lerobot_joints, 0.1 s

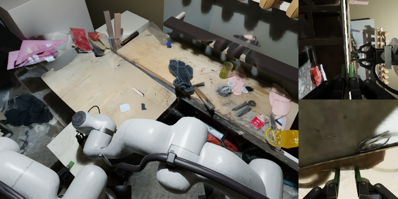R joints 66 49 -4 -84 -7 131 -55, 343 313 15, 11 -10 -99, 81 58 3, 28. L joints 63 64 24 -127 -69 70 107, 195 501 -22, 85 -52 4, -3 3 100, 4. Camera -1 52 1046, 48 1 -88, -3 -100 -2
{"right_j1.pos": 65.8, "right_j2.pos": 49.1, "right_j3.pos": -3.6, "right_j4.pos": -84.5, "right_j5.pos": -6.8, "right_j6.pos": 130.9, "right_j7.pos": -55.1, "right_grip.pos": 32, "left_j1.pos": 63.2, "left_j2.pos": 64.0, "left_j3.pos": 24.3, "left_j4.pos": -127.0, "left_j5.pos": -69.1, "left_j6.pos": 69.5, "left_j7.pos": 106.9, "left_grip.pos": 5}

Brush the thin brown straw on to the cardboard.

{"right_j1.pos": 66.0, "right_j2.pos": 53.3, "right_j3.pos": -1.7, "right_j4.pos": -79.4, "right_j5.pos": -5.0, "right_j6.pos": 129.6, "right_j7.pos": -54.5, "right_grip.pos": 33, "left_j1.pos": 61.6, "left_j2.pos": 62.8, "left_j3.pos": 23.8, "left_j4.pos": -129.0, "left_j5.pos": -69.2, "left_j6.pos": 70.5, "left_j7.pos": 107.6, "left_grip.pos": 0}
